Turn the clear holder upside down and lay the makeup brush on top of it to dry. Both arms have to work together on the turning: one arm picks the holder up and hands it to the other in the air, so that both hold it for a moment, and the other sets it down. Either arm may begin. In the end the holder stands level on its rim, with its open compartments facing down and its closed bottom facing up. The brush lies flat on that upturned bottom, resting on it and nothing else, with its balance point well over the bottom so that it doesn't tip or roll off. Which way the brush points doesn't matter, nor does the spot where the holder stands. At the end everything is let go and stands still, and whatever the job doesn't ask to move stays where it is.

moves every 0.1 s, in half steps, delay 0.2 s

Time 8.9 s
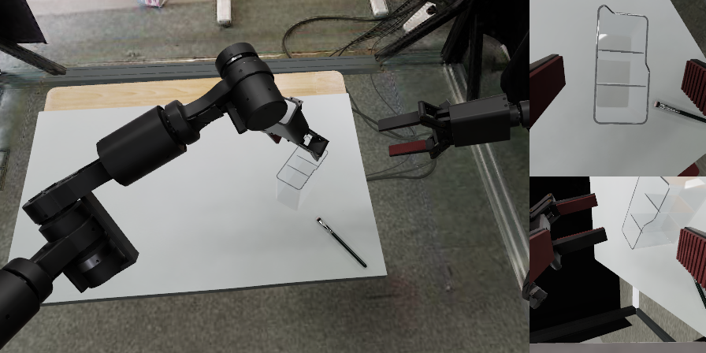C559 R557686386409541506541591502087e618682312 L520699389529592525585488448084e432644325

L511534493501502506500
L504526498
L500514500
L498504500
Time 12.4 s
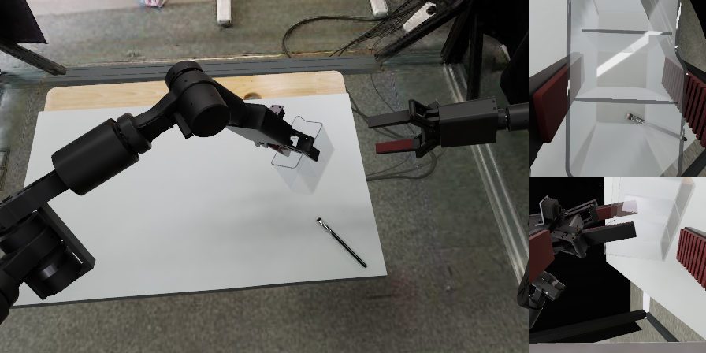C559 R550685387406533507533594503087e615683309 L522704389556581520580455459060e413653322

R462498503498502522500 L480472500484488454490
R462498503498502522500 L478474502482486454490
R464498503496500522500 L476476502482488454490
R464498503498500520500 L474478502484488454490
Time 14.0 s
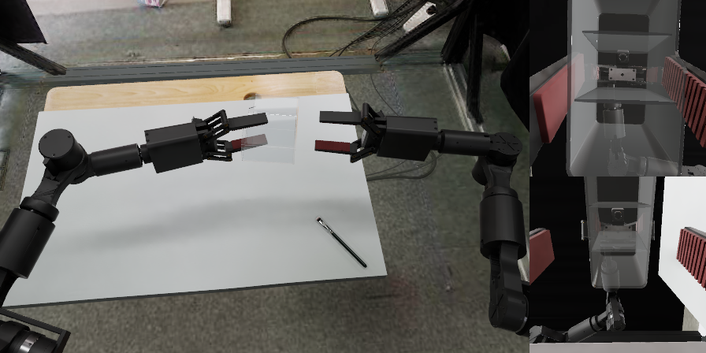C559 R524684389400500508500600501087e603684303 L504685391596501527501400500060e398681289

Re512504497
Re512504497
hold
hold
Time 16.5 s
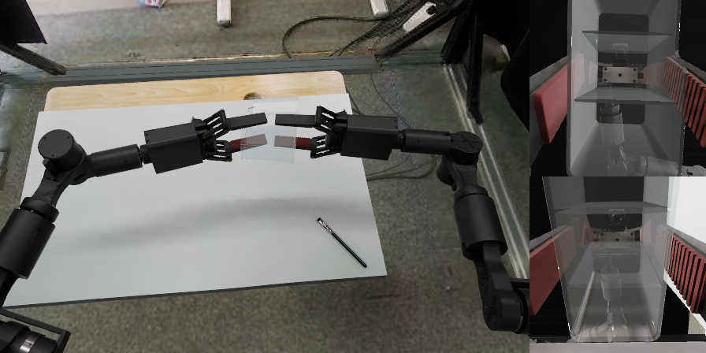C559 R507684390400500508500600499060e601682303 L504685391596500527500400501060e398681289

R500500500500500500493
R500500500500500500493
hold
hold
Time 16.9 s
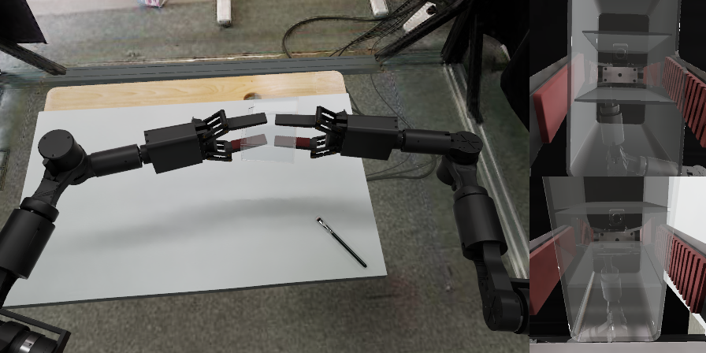C559 R507684390400500508500600499060e601682303 L504685391596500527500400501060e398681289

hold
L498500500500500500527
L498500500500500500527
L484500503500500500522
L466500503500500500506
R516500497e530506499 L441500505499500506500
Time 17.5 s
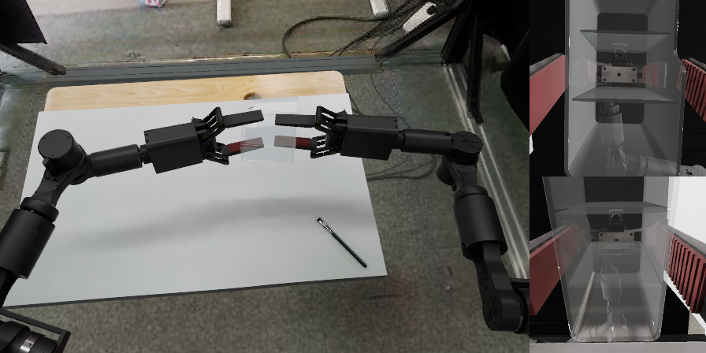C559 R507685390400500508500600499060e601683303 L503684391596500527500400500082e397680289

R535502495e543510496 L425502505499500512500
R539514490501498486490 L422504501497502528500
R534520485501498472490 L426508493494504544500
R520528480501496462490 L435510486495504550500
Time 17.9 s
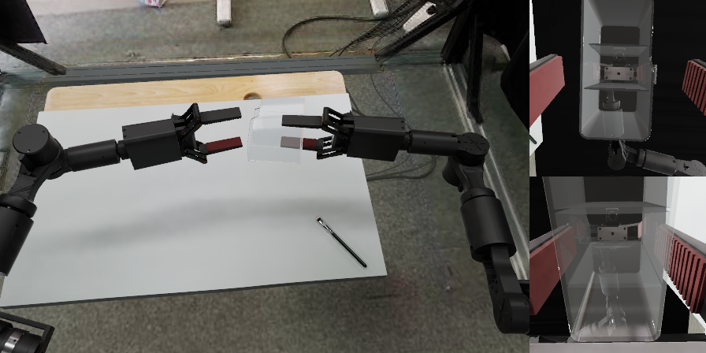C559 R511686389400502508501600498060e606684303 L492684392596506526505400503085e390678290

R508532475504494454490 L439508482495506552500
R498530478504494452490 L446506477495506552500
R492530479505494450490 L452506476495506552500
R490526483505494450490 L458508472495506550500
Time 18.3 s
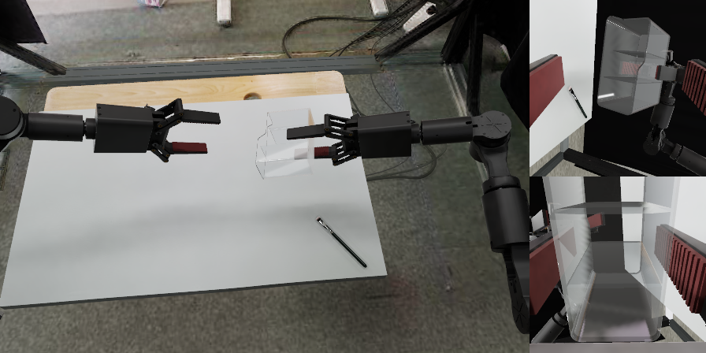C559 R515692385405530505530595497060e613684305 L479686388589540521539408510085e374667295

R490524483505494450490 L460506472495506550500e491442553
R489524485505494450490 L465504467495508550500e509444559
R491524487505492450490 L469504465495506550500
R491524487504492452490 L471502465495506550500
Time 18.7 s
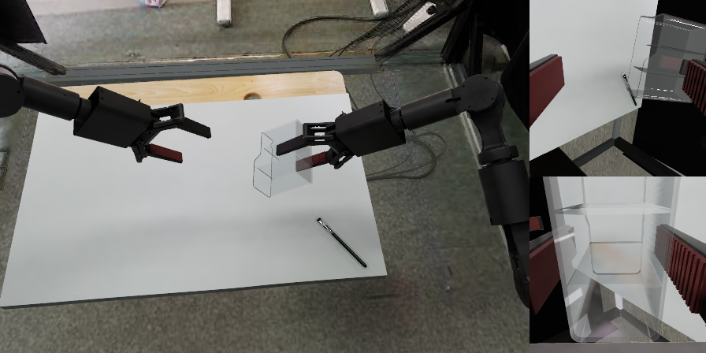C559 R513698382419559502559581499060e614680313 L471688382572567515566426512085e368656304

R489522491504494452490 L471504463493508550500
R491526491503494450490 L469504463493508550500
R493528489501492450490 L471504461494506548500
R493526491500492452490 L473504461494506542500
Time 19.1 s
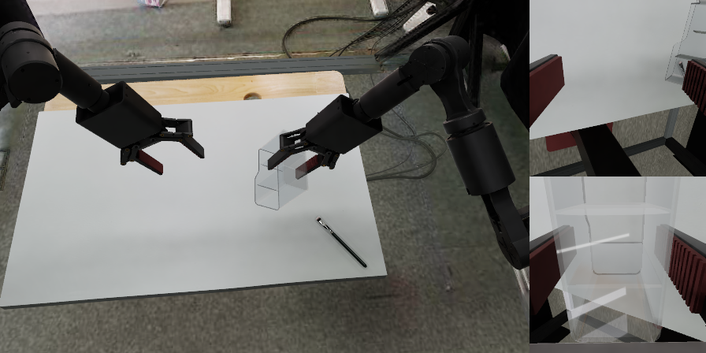C559 R512704378449586500586551503060e604667327 L464690372539592507591460512085e375643318

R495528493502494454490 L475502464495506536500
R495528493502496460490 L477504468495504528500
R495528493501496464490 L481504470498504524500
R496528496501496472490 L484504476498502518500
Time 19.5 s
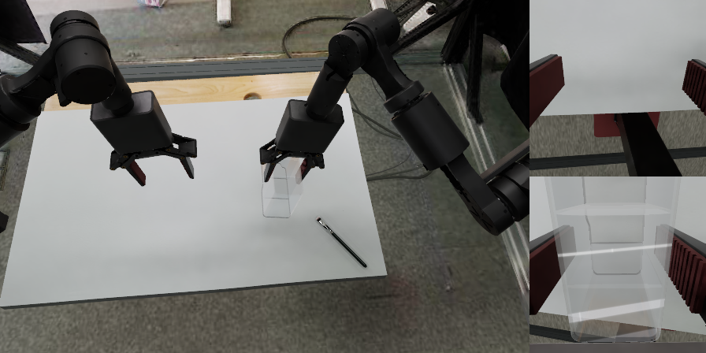C559 R511710377477597499597523507060e590654335 L458691365514599502599486510085e385636326

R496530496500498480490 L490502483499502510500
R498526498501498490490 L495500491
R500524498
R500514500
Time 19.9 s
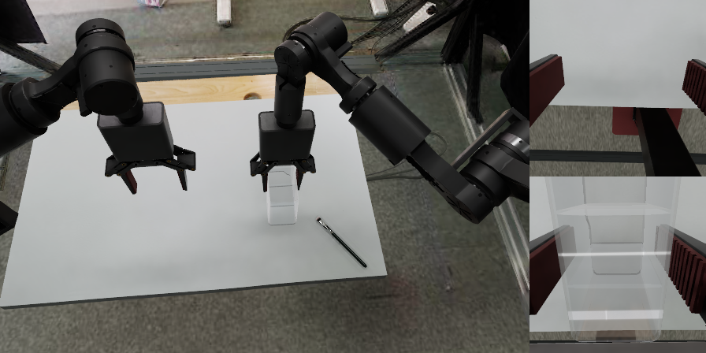C559 R511717376499600499600501509060e578643334 L454692360501600500600499509085e389634328

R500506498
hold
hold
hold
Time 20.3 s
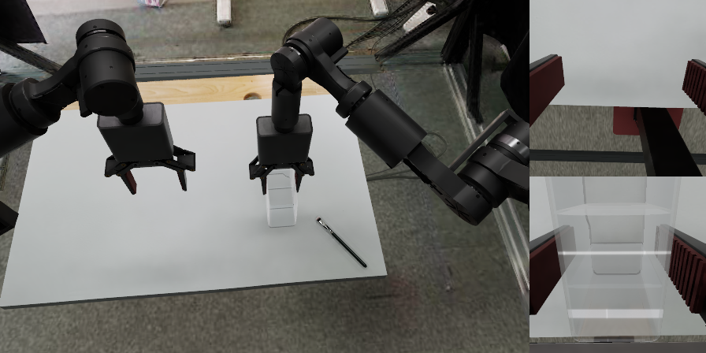C559 R511719376500600500600500509060e577643334 L454692360500600500600500509085e389634328

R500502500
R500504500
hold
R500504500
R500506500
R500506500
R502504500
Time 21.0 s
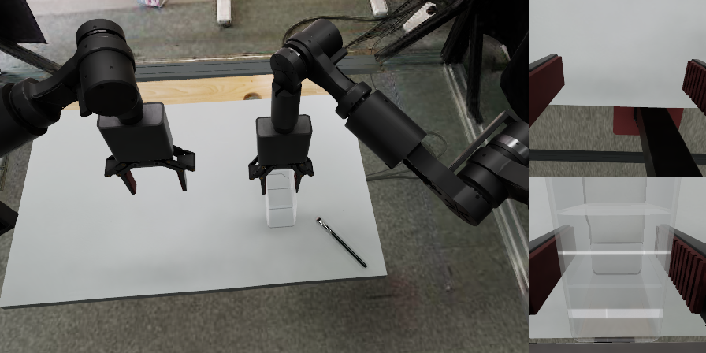C559 R511720376499600500600501509060e577643334 L454692360500600500600500509085e389634328

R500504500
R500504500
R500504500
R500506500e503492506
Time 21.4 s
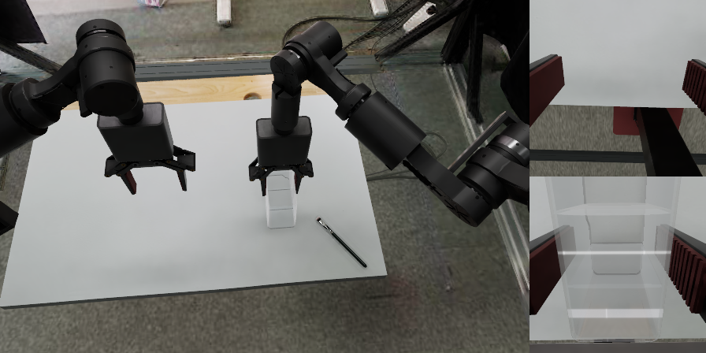C559 R511721376500600500600501509060e577643334 L454692360500600500600500509085e389634328

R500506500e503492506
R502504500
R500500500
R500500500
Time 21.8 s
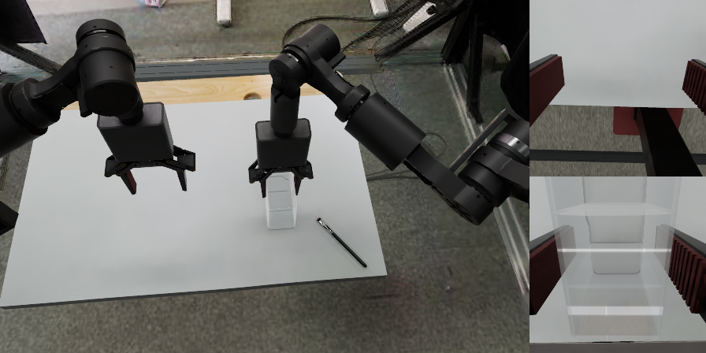C559 R511722376500600500600500510060e577643334 L454692360500600500600500509085e389634328

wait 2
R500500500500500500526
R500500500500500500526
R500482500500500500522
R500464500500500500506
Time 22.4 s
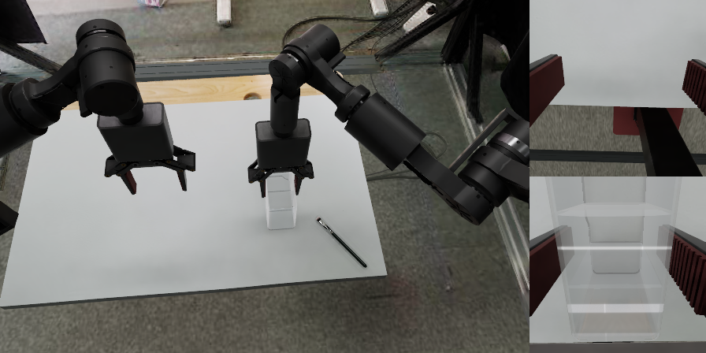C559 R511722376500600500600500510063e577643334 L454692360500600500600500509085e389634328

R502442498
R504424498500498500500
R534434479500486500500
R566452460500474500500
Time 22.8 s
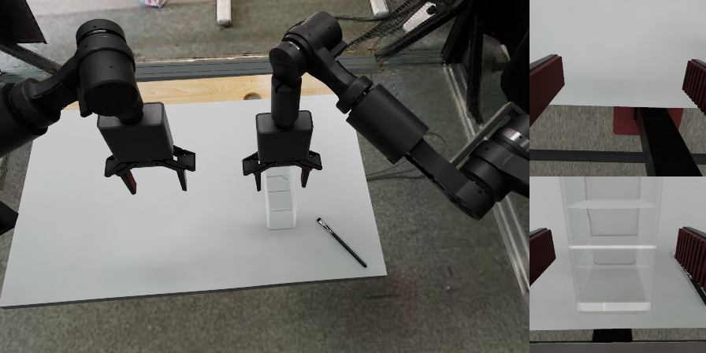C559 R511714375500600500599500510085e579642335 L454692360500600500600500509085e389634328

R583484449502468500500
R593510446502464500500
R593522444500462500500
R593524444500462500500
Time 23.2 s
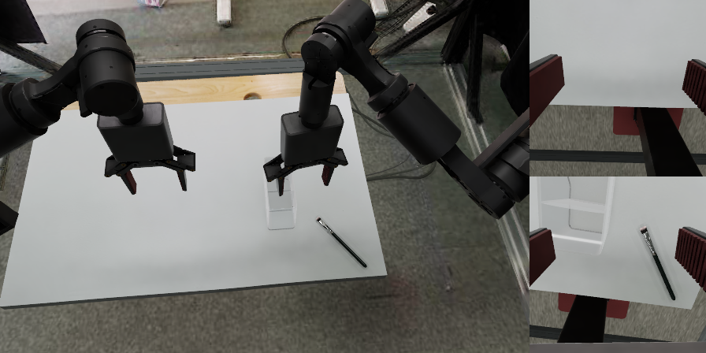C559 R521705369500600500597500526085e588646338 L454692360500600500600500509085e389634328

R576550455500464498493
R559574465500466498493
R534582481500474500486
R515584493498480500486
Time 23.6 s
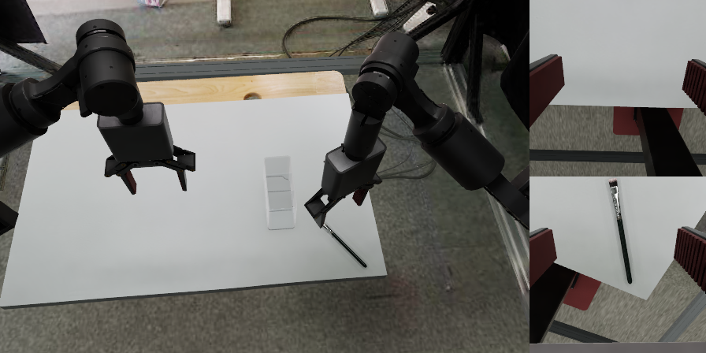C559 R540713357500600500584500555081e607658336 L454692360500600500600500509085e389634328

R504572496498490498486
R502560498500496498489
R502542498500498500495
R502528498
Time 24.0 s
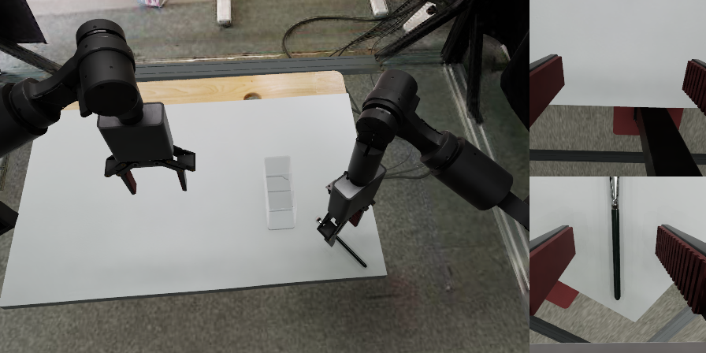C559 R543729355500600499576500565060e615663333 L454692360500600500600500509085e389634328

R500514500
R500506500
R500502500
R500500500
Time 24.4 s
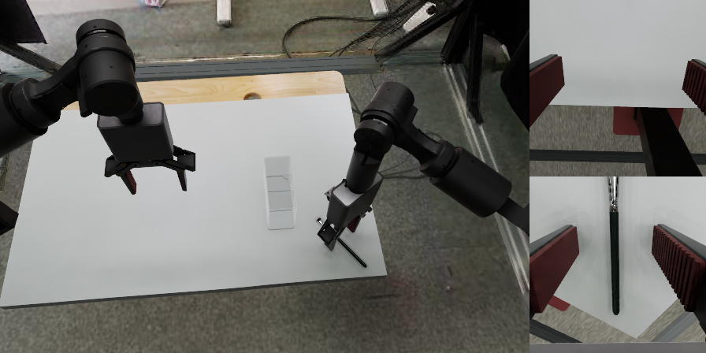C559 R543734355500600499576501565056e616665331 L454692360500600500600500509085e389634328

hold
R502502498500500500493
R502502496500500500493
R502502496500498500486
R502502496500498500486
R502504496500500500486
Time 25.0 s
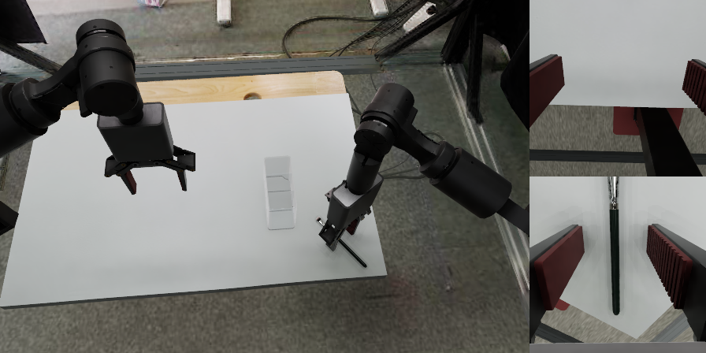C559 R544734354500600499576501565047e616665331 L454692360500600500600500509085e389634328

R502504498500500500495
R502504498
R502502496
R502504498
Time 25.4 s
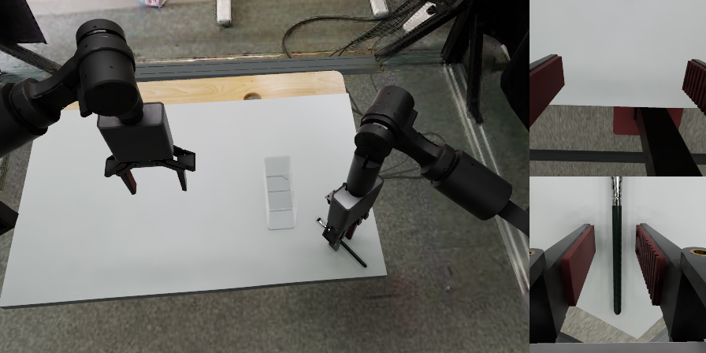C559 R544735354500600499575501566032e617665331 L454692360500600500600500509085e389634328

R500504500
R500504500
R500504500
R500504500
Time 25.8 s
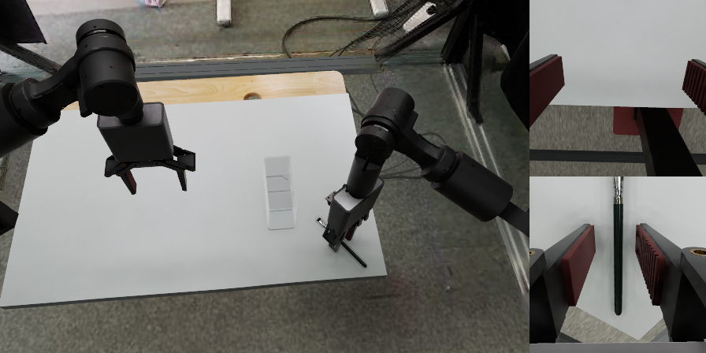C559 R544735353500600499575501566032e617666330 L454692360500600500600500509085e389634328

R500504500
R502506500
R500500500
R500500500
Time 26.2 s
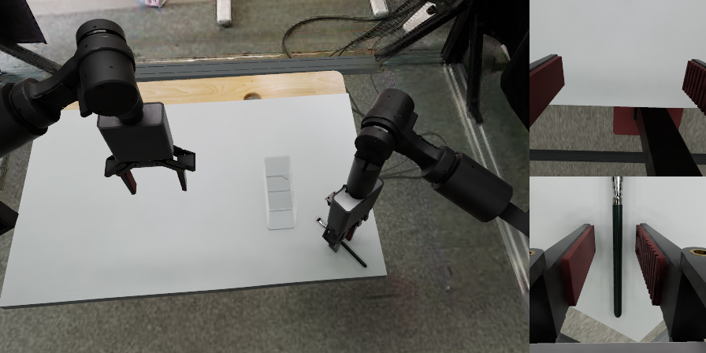C559 R544736353500600499575501566032e617666330 L454692360500600500600500509085e389634328

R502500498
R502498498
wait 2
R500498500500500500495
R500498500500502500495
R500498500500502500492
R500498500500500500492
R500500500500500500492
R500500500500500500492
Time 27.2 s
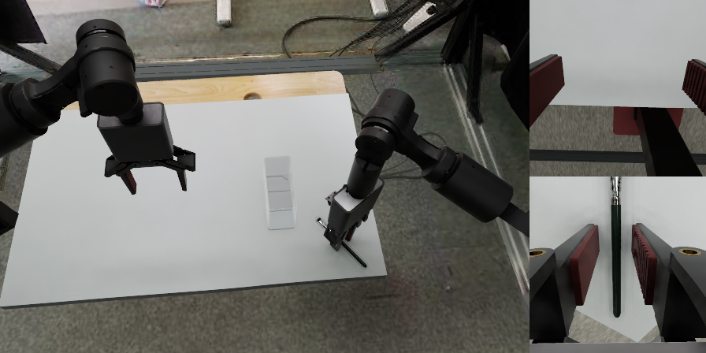C559 R544736354500600499575501566023e617666330 L454692360500600500600500509085e389634328

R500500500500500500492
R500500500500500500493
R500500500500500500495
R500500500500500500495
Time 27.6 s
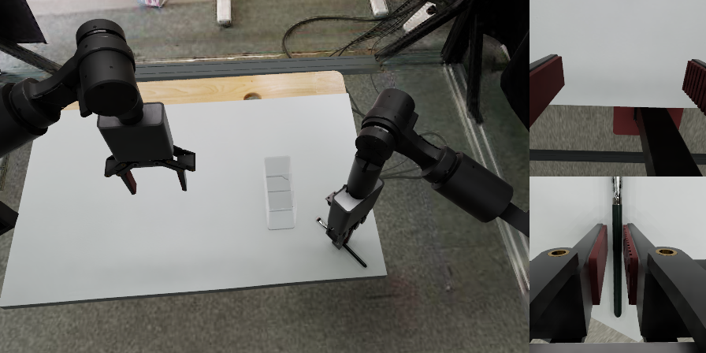C559 R544736353500600499575501566012e617666330 L454692360500600500600500509085e389634328

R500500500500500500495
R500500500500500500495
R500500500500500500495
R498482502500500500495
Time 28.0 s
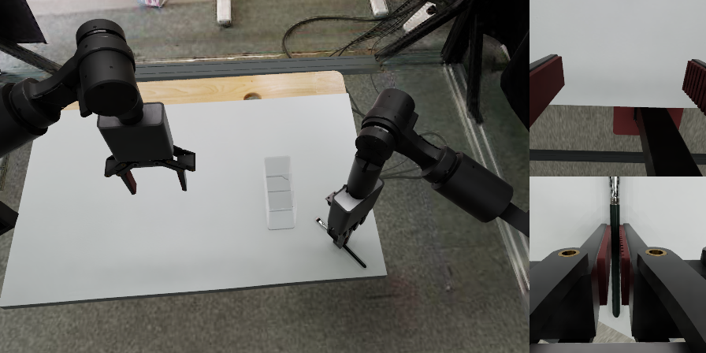C559 R544736353500600499575501566006e617666330 L454692360500600500600500509085e389634328

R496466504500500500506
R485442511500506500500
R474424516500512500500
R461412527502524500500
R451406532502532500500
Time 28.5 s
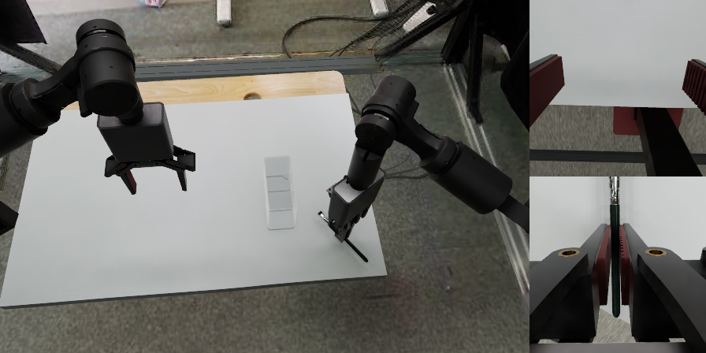C559 R543728355501600499578500563006e613663333 L454692360500600500600500509085e389634328

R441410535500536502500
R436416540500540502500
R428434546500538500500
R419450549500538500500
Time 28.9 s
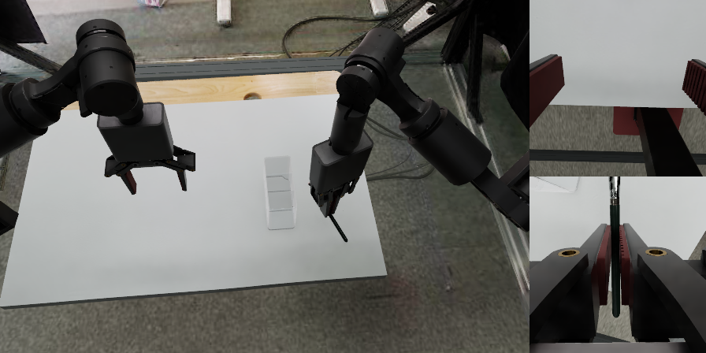C559 R533710361500600499591500542006e599654337 L454692360500600500600500509085e389634328

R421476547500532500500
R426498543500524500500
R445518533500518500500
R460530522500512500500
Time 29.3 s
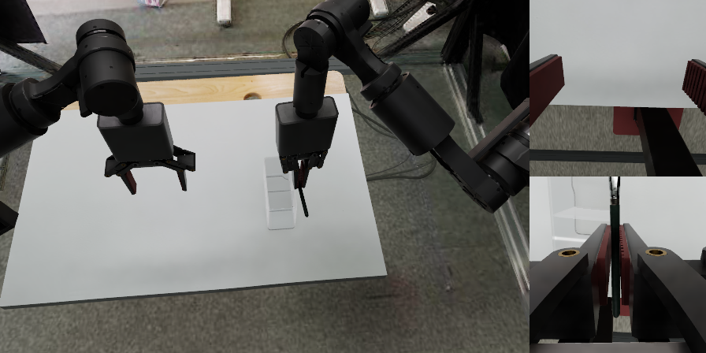C559 R518702371501600499599500517006e583642338 L454692360500600500600500509085e389634328

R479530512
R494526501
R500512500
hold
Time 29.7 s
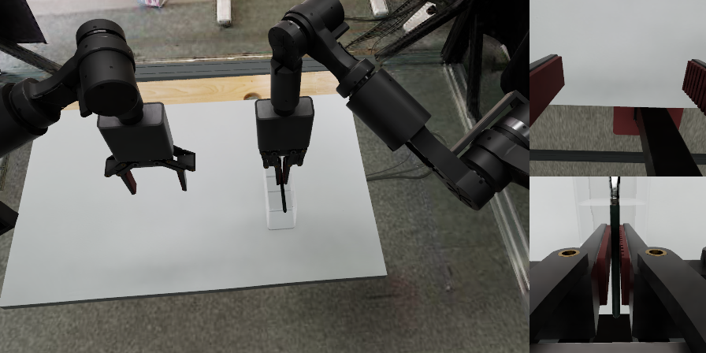C559 R511708376501600499600500509006e576637337 L454692360500600500600500509085e389634328

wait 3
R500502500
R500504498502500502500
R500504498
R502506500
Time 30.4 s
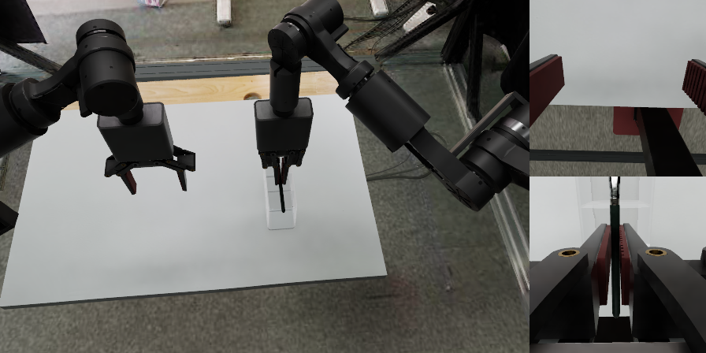C559 R510708376500600499600500509006e576637336 L454692360500600500600500509085e389634328

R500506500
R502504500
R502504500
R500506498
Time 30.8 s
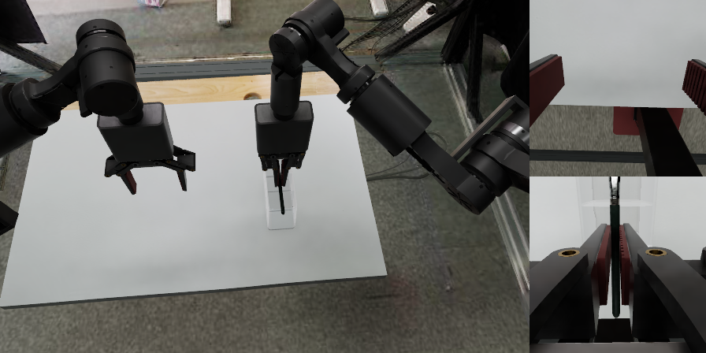C559 R510709375500600500600500510006e577639336 L454692360500600500600500509085e389634328

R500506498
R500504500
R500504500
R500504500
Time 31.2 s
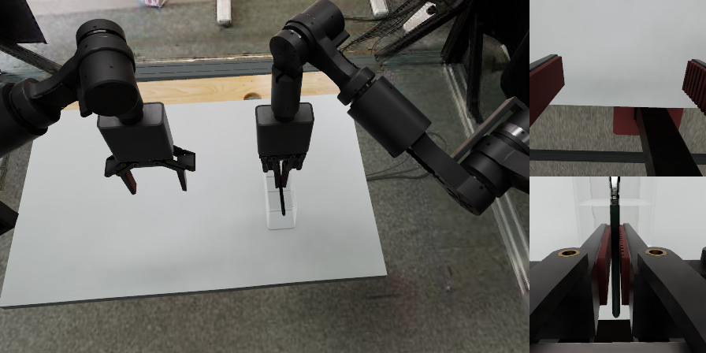C559 R511710375500600500600500510006e577639336 L454692360500600500600500509085e389634328

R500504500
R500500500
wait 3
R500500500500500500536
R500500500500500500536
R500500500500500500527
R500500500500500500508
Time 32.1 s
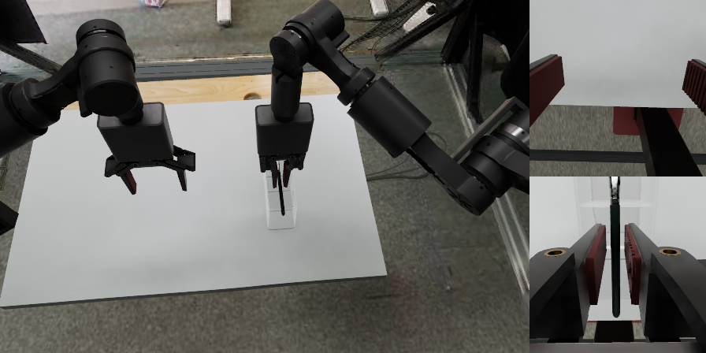C559 R510710376499600500600501510014e577639336 L454692360500600500600500509085e389634328

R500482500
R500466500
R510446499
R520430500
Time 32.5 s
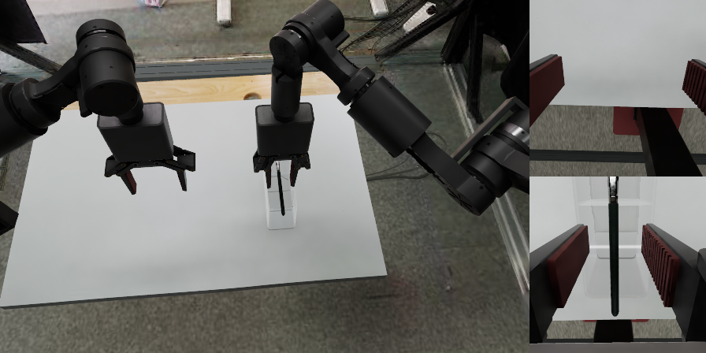C559 R511709375500600500600500510041e577639336 L454692360500600500600500509085e389634328

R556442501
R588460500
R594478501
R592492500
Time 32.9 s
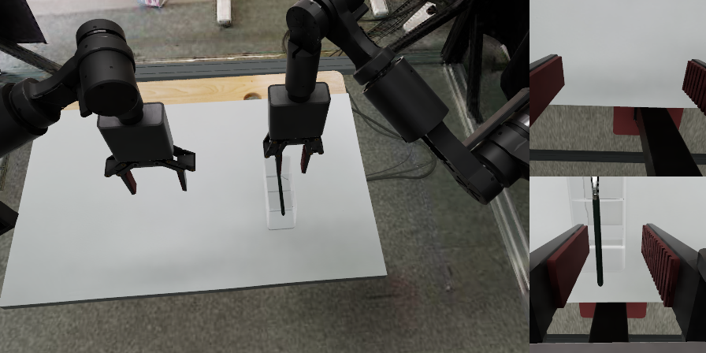C559 R518697375499600500600501510041e582638340 L454692360500600500600500509085e389634328

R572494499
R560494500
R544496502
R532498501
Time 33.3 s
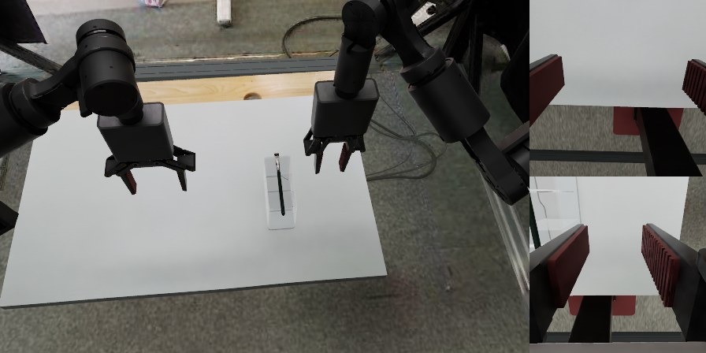C559 R535694375500600500600500510041e595644343 L454692360500600500600500509085e389634328

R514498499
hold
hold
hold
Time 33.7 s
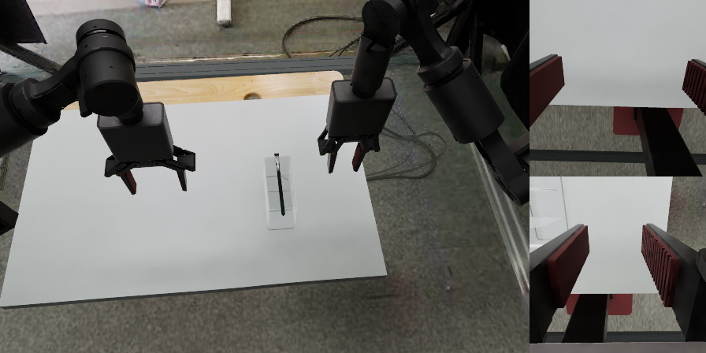C559 R540694375500600500600500509041e599646343 L454692360500600500600500509085e389634328

hold
hold
hold
hold
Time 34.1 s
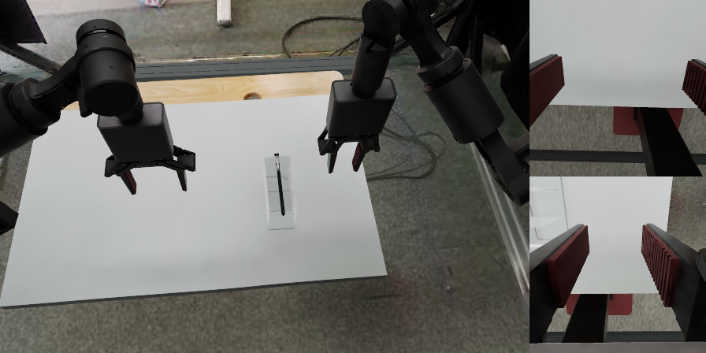C559 R540694375500600500600500509041e599646343 L454692360500600500600500509085e389634328

hold
hold
hold
hold
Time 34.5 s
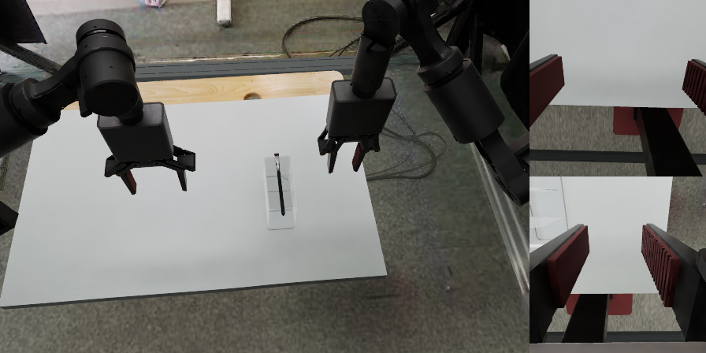C559 R540694375500600500600500509041e599646343 L454692360500600500600500509085e389634328

hold
hold
hold
hold
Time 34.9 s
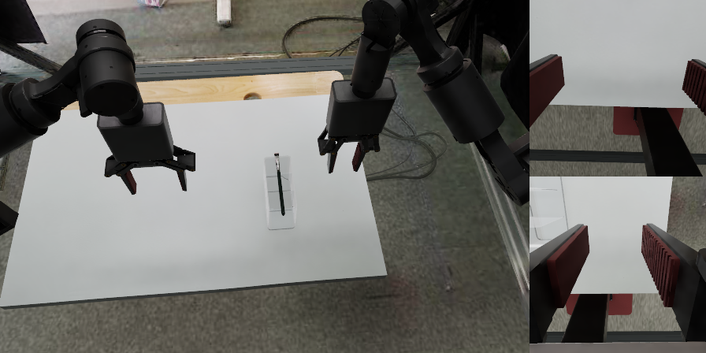C559 R540694375500600500600500509041e599646343 L454692360500600500600500509085e389634328

done
